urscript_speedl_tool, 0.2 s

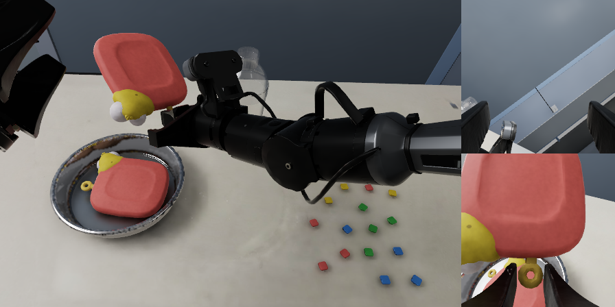R -73 314 368, -70 37 61, 71 25 65, 21. L -148 130 232, 46 -29 84, 36 -80 -48, 84. Camera 509, 3 73 68, 100 -4 0

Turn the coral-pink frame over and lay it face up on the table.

speedl(in_tool([0.032, -0.026, -0.087, 0.17, 0.39, 0.47]), a=5) # right
rq_move(255) # right
speedl(in_tool([-0.067, -0.002, 0.007, 0.01, -0.12, -0.68]), a=5) # left
rq_move(51) # left
